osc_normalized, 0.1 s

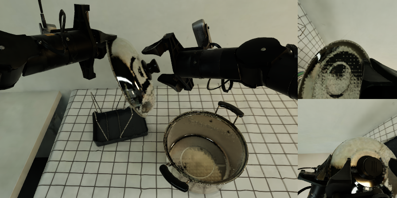R 388 7 313, 54 75 -37, -9 -39 -92, 80. L 407 111 374, 79 -52 -31, 30 -11 95, 8. Camera 26 10 579, 68 4 -73, 0 -100 -5

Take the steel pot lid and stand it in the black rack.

[-0.033, -0.048, 0.040, 0.001, -0.004, -0.001, -0.59, 0.035, 0.084, -0.001, 0.051, 0.013, 0.035, 1.00]
